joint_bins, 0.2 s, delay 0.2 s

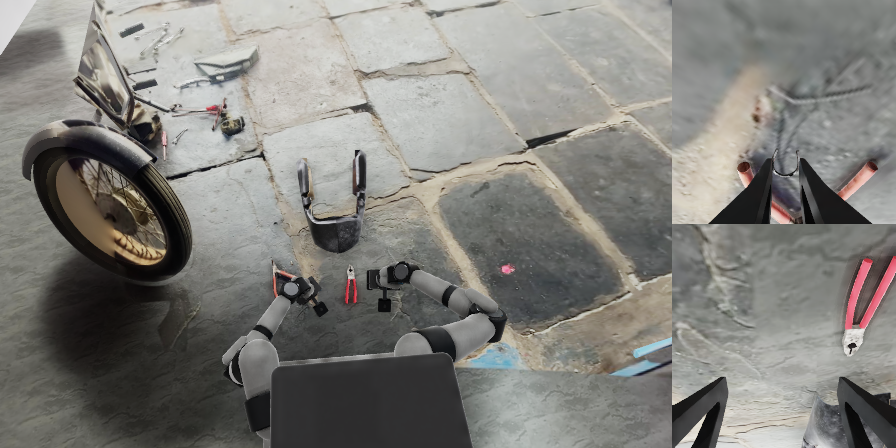R joints -44 52 -64 -100 -71 -29 -49, 442 -182 166, 30 -4 -95, 11 99 0, 69. L joints -10 22 -32 -90 -83 -22 -76, 456 105 56, 14 12 -98, -57 82 1, 17. Camera -131 15 1461, 54 -3 -84, -8 -100 -1

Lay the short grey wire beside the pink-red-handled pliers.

128 128 128 128 128 128 128 197 119 108 128 154 113 131 134 4
